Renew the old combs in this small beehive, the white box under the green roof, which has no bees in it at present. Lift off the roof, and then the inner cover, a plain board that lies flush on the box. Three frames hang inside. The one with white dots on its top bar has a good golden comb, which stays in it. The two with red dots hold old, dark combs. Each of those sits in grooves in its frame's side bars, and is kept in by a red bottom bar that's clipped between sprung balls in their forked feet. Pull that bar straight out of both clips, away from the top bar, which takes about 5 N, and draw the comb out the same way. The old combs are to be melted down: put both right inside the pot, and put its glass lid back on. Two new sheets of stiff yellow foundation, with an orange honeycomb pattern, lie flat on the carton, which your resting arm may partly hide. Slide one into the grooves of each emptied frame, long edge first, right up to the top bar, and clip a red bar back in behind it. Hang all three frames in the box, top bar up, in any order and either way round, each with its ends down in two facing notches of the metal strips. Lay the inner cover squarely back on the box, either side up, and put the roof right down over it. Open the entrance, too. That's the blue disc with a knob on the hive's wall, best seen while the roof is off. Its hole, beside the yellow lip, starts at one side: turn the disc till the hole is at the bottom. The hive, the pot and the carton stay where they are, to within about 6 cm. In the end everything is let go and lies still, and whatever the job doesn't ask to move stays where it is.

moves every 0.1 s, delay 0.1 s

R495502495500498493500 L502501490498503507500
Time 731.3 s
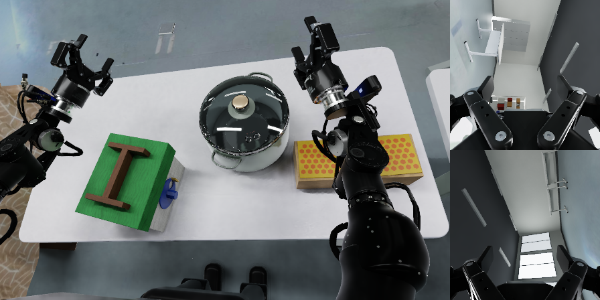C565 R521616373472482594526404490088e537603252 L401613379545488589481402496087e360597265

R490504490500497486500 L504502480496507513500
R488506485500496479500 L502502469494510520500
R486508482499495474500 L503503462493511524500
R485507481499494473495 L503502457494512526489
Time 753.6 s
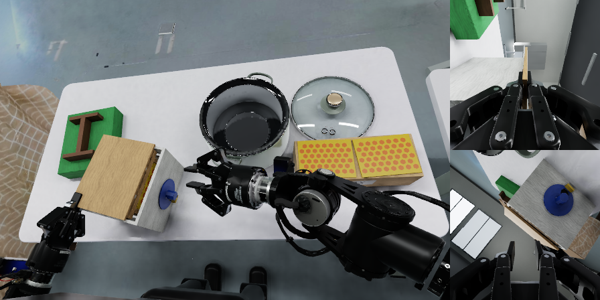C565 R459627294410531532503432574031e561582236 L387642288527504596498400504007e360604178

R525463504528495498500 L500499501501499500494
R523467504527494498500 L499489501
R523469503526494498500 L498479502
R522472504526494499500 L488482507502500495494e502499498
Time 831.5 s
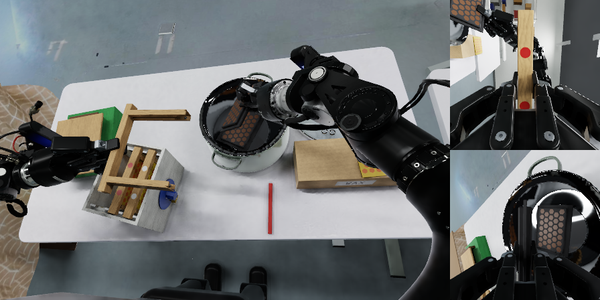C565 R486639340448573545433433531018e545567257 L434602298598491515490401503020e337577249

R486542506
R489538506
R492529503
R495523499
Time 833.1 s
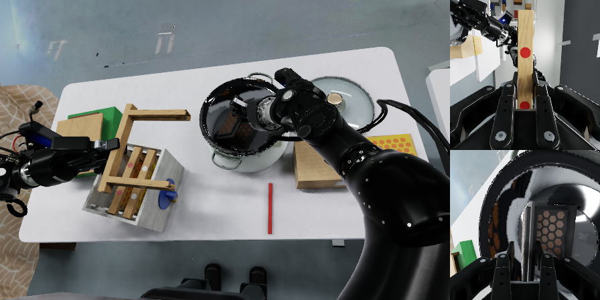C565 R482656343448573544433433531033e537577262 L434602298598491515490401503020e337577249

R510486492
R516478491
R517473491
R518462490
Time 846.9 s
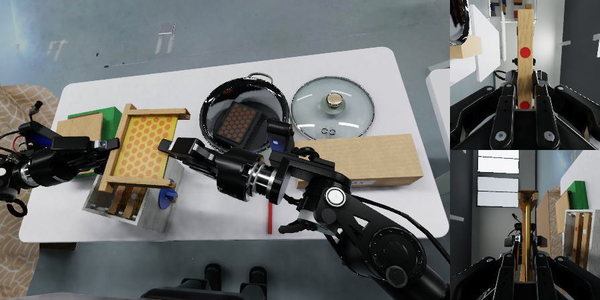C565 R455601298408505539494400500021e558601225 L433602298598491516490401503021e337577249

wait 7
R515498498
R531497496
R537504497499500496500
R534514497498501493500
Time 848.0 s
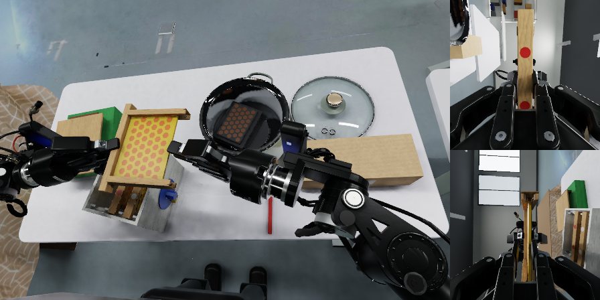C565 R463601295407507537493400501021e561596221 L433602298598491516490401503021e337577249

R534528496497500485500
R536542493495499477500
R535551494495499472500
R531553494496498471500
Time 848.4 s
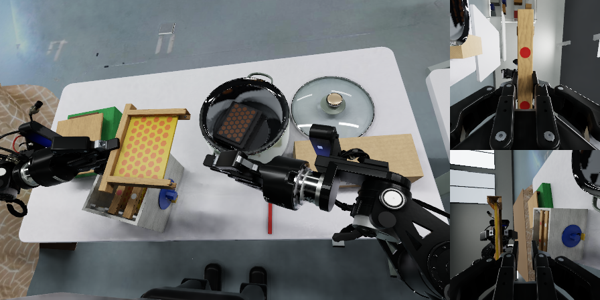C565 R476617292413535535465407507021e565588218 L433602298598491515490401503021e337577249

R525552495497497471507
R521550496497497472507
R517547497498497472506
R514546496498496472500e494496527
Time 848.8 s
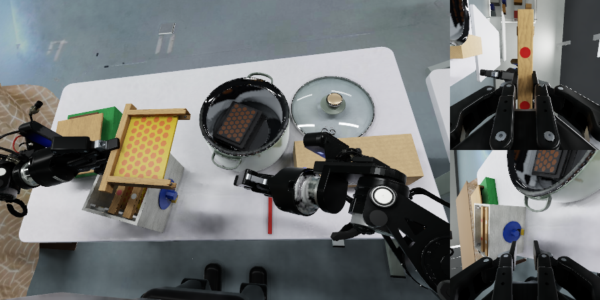C565 R487641289435571528429431511028e565585222 L433602298598491515490401503021e337577249

R508533498498496479500e494493527
R507519503500497485500
R506518503500498486500
R507522500498498486500e491474531
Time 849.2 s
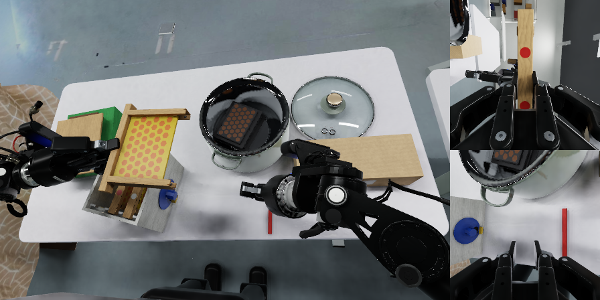C565 R491656286456587521412453511028e563582232 L433602298598491515490401503021e337577249

R507515506501498487500
R506512509502498487500
R505516504500498487500e479474535
R504515506500498487500
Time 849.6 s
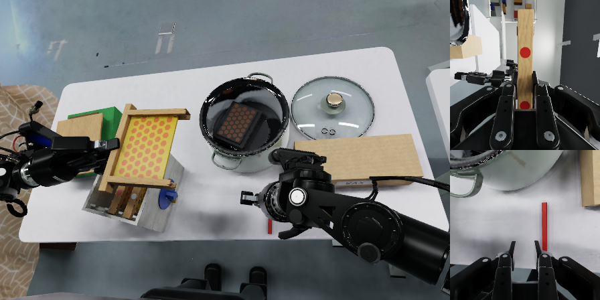C565 R496665284474595517405471511028e556573244 L433602298598491515490401503021e337577249

R504517507501498485500
R505523503499498483500
R502517504500497487500
R499511506501497491500
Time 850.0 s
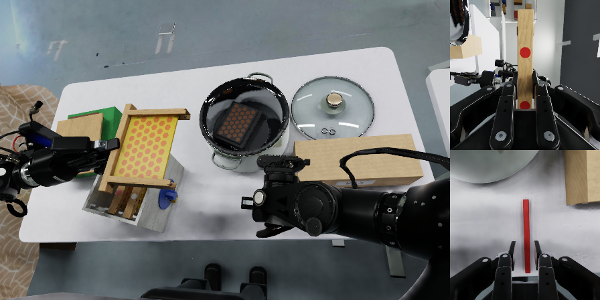C565 R499674285494599515401492509028e545567257 L433602298598491515490401503021e337577249

R499506502500499495500e481494513
R498501502e490495506
R498498504
R499499503
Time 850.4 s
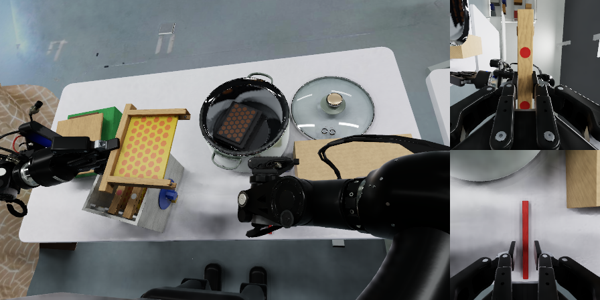C565 R499675285498599515400497508028e539566262 L433602298598491515490401503020e337577249

hold
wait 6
R501508499
R502517498
R502520496
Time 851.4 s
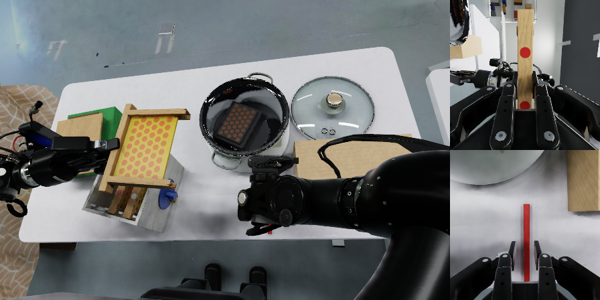C565 R499678286498599516400497509028e537566263 L433602298598491515490401503020e337577249

R500518497e484502509
R500511498e486496508
R498501503
R499499502500499500471
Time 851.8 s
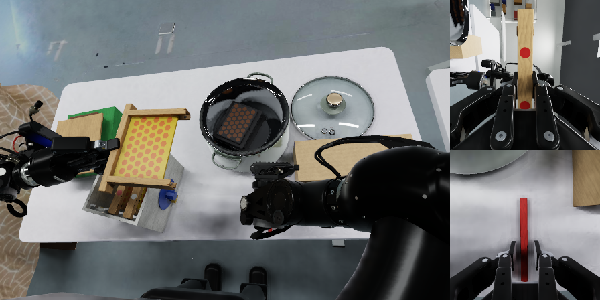C565 R499683285498599515400497509028e534568264 L433602298598491515490401503020e337577249

R500500500500499500471
R500500500500499500482
R500500500500500500491
R500500499500500500491
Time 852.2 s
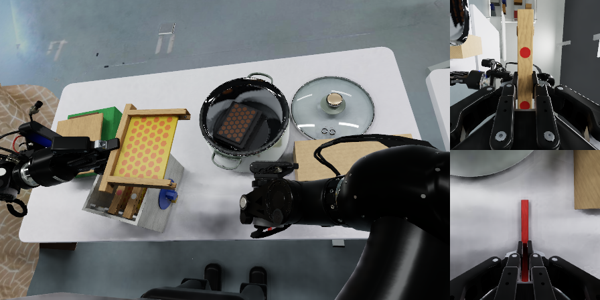C565 R499683285498599515400497508009e535566264 L433602298598491515490401503020e337577249

R500500499500500500491
R500486499500500502491
R499471498500500503491
R494461498501501511491e518464484
R490460496502502519491e528465474
R489455497503503524491
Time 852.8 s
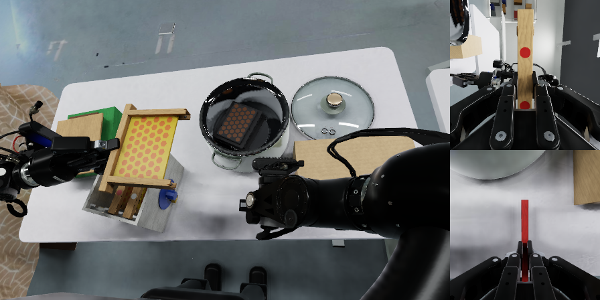C565 R495670283482597516402481508009e542558257 L433602298598491515490401503020e337577249

R488451497503503527491
R488449500503503528491
R488448504504503528491
R487447509504502528491
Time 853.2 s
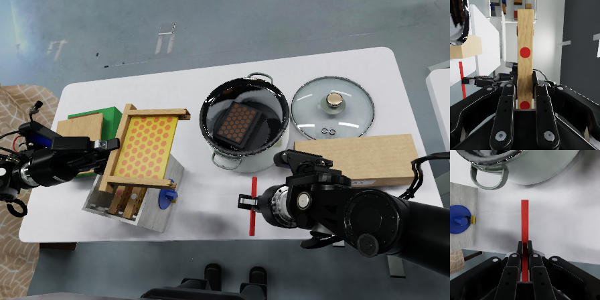C565 R488650282446582520418443508009e555551242 L433602298598491515490401503020e337577249

R486447512504502528491
R486448516504502527491
R486449514503502527491
R489460512502502522491
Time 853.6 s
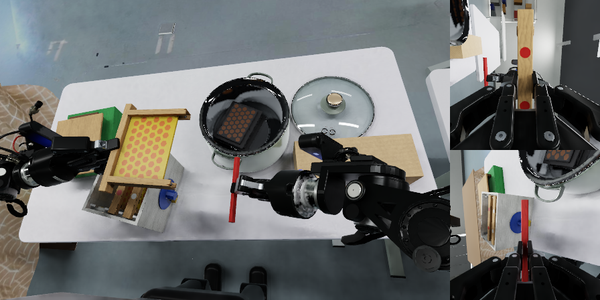C565 R480627288418552525448415504009e561552233 L433602298598491515490401503020e337577249

R493472509501502516491
R493476507501501514491
R492475507501501514491
R489470508501501516491e503512501
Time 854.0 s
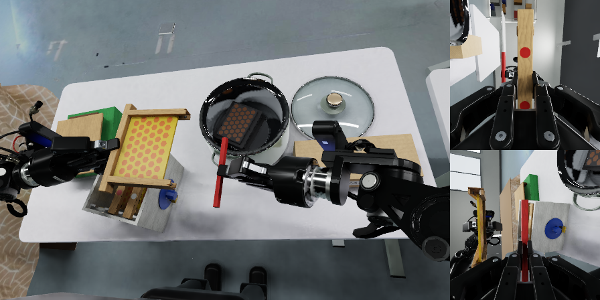C565 R476614292409531528468405503009e562555232 L433602298598491515490401503020e337577249

R487464509501500519491e503516503
R490472507500500517491
R490481506499500514491
R486490504499500508491
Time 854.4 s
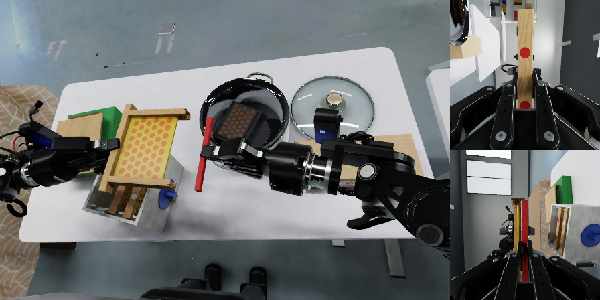C565 R471601295404507529492400500009e562559234 L433602298598491515490401503020e337577249

R482499502e500514506
R488501499e501511501
R497504497
R500503499
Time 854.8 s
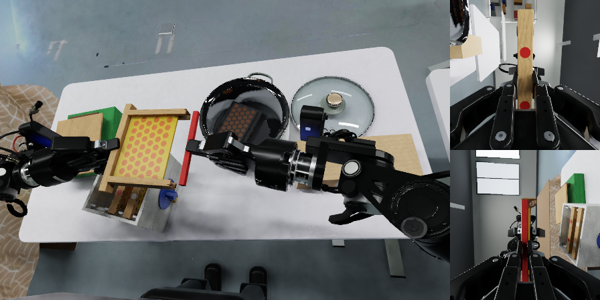C565 R467600296404505528495400501009e562562236 L433602298598491515490401503020e337577249

hold
hold
R496503500
R492504502
R489503501500499501491
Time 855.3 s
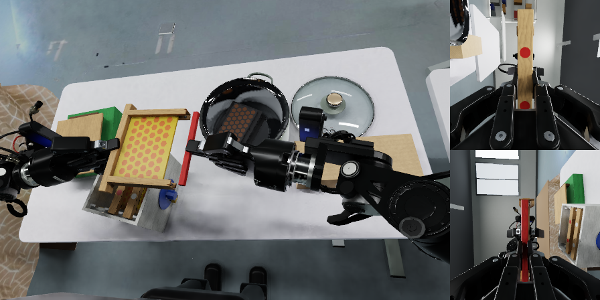C565 R465601297404506529494400501009e561563237 L433602298598491515490401503020e337577249

R488503500e499512504
R493501500e502512499
R495504499
R494503499
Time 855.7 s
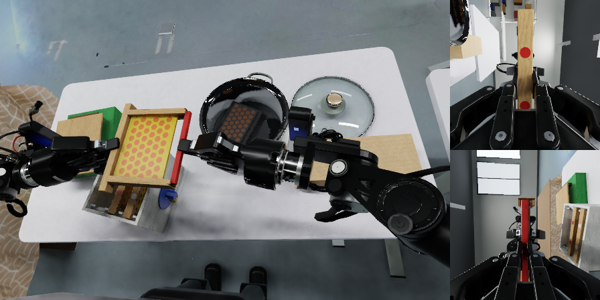C565 R462601297404505528495400500009e561566238 L433602298598491516490401503021e337577249

R492501500
R492501500
R491501499e500509501
R492501499e500510500
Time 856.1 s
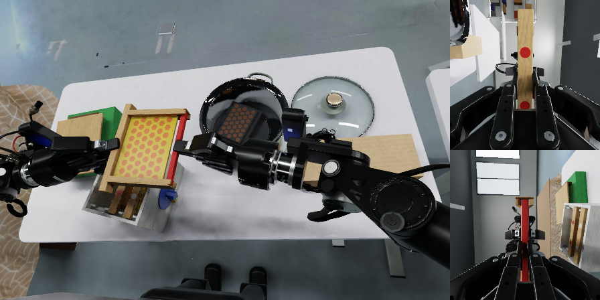C565 R459601298404505528495400500009e560567239 L433602298598491516490401503021e337577249

R496502499
R498502499
R499500499500500500517
R500500499500500500517
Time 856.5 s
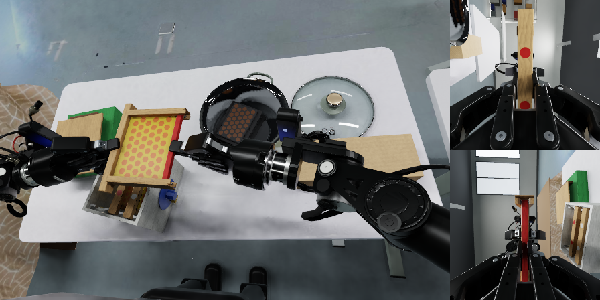C565 R458602298404505528495400500011e560569239 L433602298598491516491401503021e337577249

R500500499500500500514
hold
hold
hold
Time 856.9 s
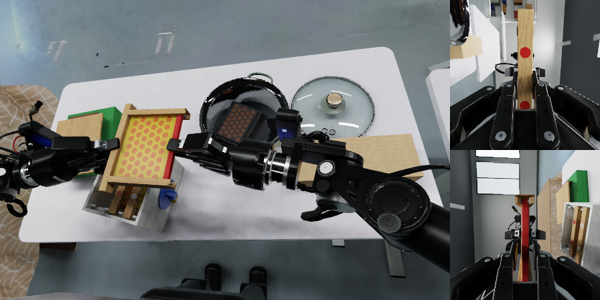C565 R458602297404505528495400501024e561568238 L433602298598491516491401503021e337577249

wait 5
R513499499
R527498497
R536499500500501499505 L496500500501501508490
R538502501500502498505 L493501500502501515490e493487489
R537512512502505491500 L487499502504501521490e491478486
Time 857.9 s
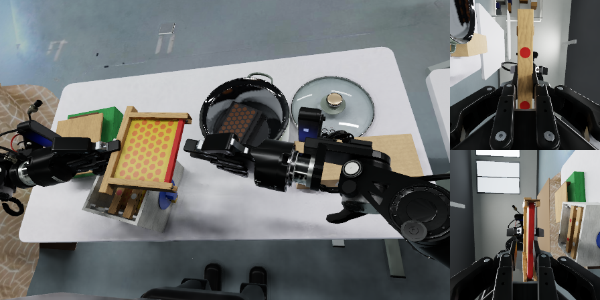C565 R470601296404505528494400500028e563567233 L433603298599502514502400502021e336573248

R535522521503508485500e505498486 L484500502504502525490
R537528528505510480500e504499490 L483498503506502528490
R541534531505512477500 L483496503507502527490
R543535534506512476514 L481497501507502527490
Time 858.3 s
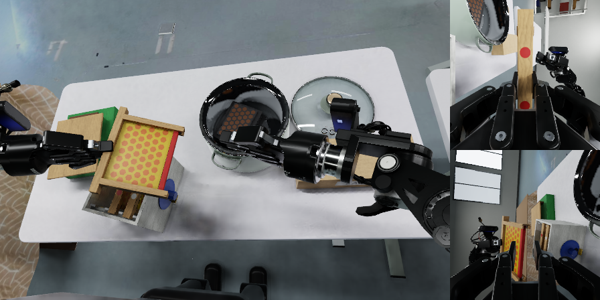C565 R485613306414529541467406497029e565565229 L426605298592538512539408496020e333564244

R542532534506511476514 L480498502507502527490
R542533534506511476521 L484497502506502521490
R540532534506511476514 L487496502505501515490
R539533533506511477521 L488498501504501514490
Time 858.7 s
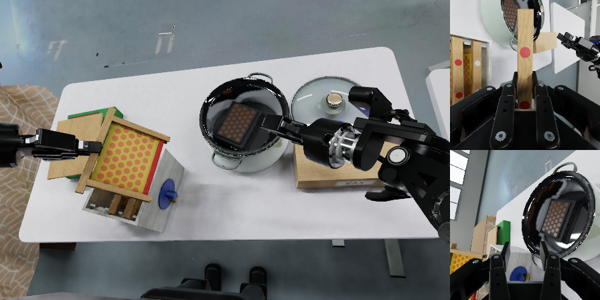C565 R504627321437552558435424498052e564565230 L419605298576564514565425488020e334557243

R537532532506511477515 L488499501504501514490
R538534532505511476512 L489499501503501513490
R537533532505510477505 L488499501503501513490
R536533533506510477500 L488499501503501514490
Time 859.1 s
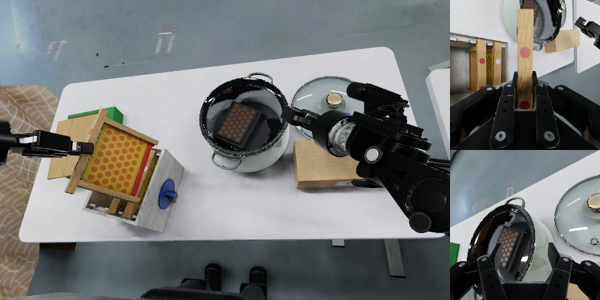C565 R522640334469563571413451506068e561568237 L414606299562577516579440485020e335553243

R536535532505511477500 L489499501503502514490e506483504
R532535529504510478500 L490500501503502514490e508478504
R530533528504509479500 L490499502504501514490
R524529524504507482500 L491499502504501513490
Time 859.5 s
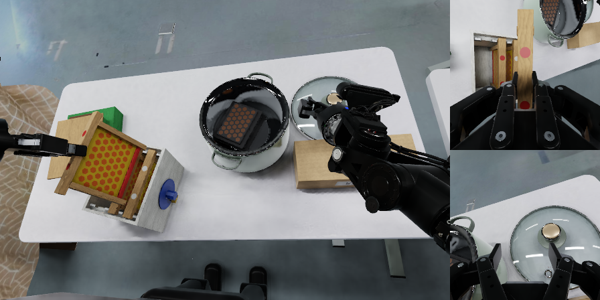C565 R539653347502562578404481518069e554575247 L409607298545587518589458482020e338546245

R519525520503506485500 L491499502504501514490
R513519514502505489500 L489501502505501518490
R508514511501503493500 L488502502506502521490
R502508505500501496500 L489501502506502519490
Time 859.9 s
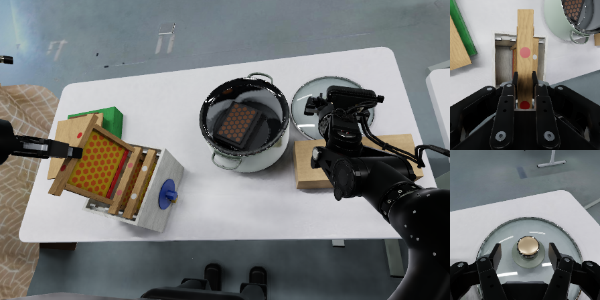C565 R547660353519558579403496526069e547582254 L405609298524595522596481479020e346534246

R499504501 L491501502506501516490
R498502500 L494510502504501511490e524479503
L496518501502501507490e519487507
L497532500501500504490
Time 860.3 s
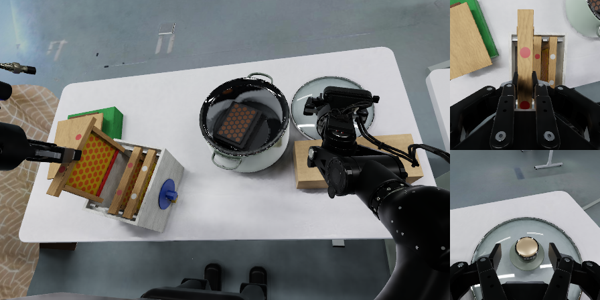C565 R547661354519558579403497526069e545584255 L402614299509596527597497477020e354526248

L499543500
L498550497
L498550497e519508527
L498546496e522507526
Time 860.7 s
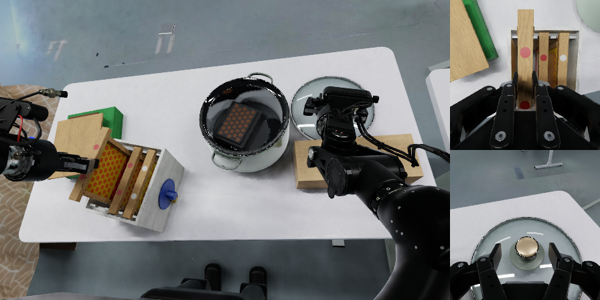C565 R547661354520558579403498526069e545584255 L403631300509595529597498477020e359528256

L497541497
L498531498
L498524499
L498512501
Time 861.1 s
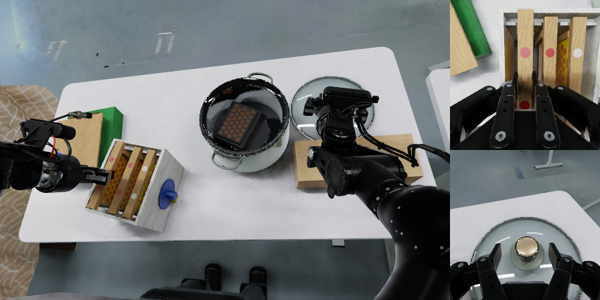C565 R547661354520558579403498526069e545584255 L402644299508596528597499476020e365532264

L498504501e506499503
L499500503e505497500
L499499503
L499499503
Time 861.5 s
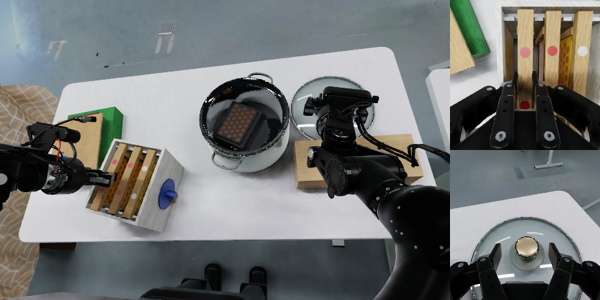C565 R547661354520558579403498526069e545584255 L402646298508596527597499476020e366533265

L499499503
L499499503
L499499502
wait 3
R503506504 L499502501
R505512508 L499504501
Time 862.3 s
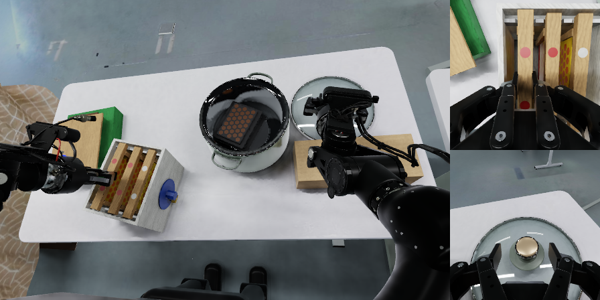C565 R547661355520557580403498525069e544585256 L402645299508596528597499477020e366533266

R504514508 L499505500
R501514508 L500505499499499500490
R501512508 L500505499e508499504
R500513507 L500506499e509499504
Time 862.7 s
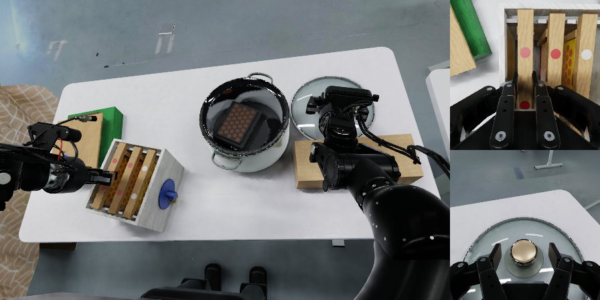C565 R549666358520557579403498525069e540590257 L402647299508596527598499478020e367533267

R500512507 L500505499
R499511506 L500506500
R499507503 L500505499
R498503501 L499503499
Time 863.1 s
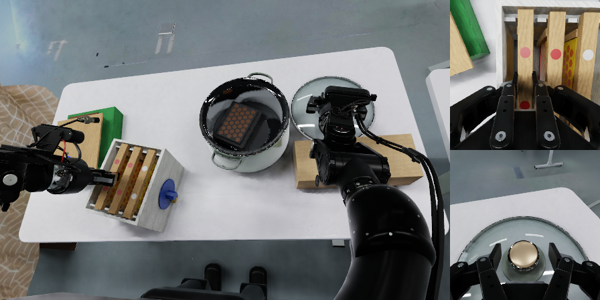C565 R550670360520558579403498525069e535594259 L402649299508596528598499478020e369534268

R499501500500500501460 L499502499500500500514
R499500500500500501460 L499501499500500500510
R500500500500500501460 L499501498500500500508
R500500500500501501460 L500501498
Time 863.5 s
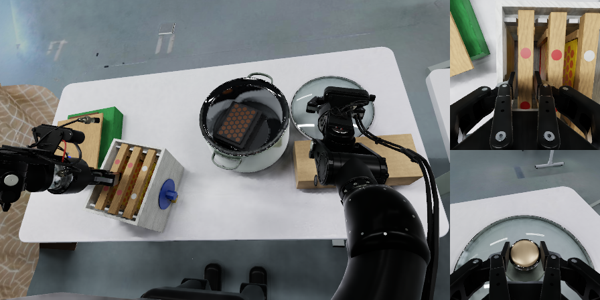C565 R550670360519558579403498525045e534595259 L402649300508596528598499478030e369534268

R500500500500501501460 L500502498
R500500500500500501460 L500501498
L500501498
L500501498
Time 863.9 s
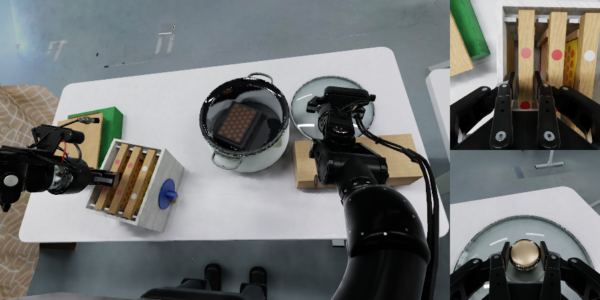C565 R550670361519558580403498525045e535595259 L402649300508596528598499478030e369534268

L500501498
L500501498
R499488500 L500501498
R500475500 L500501498
R508454506505498493490
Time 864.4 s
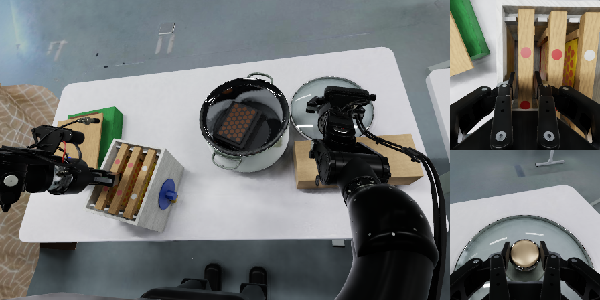C565 R548668359518560578403497524045e538591258 L402649299508596528598499478030e369534268

R518437514510497485490
R518429516511495484490
R512427515510493485490
R497435507506491494490
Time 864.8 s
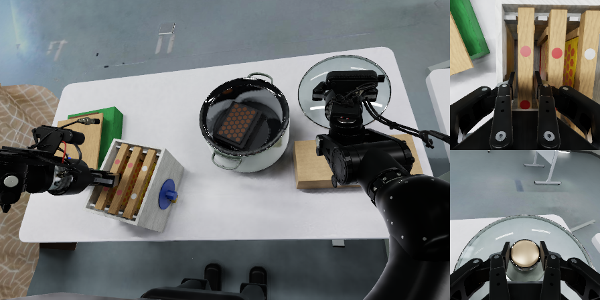C565 R553646363522548585402515517045e545579256 L402649299508596528598499478030e369534268

R484442500502490504490 Le505497500
R464456490498489512490 Le505497500
R452462485497489517490
R442474480497490515490
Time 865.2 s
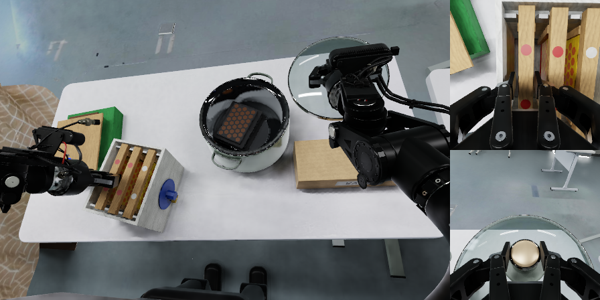C565 R538631358500553585400500501045e551567252 L402649299507596528597499478030e370533268

R441480479498492511490
R437489479500492505490
R434492481502492499490
R434499485502491496490
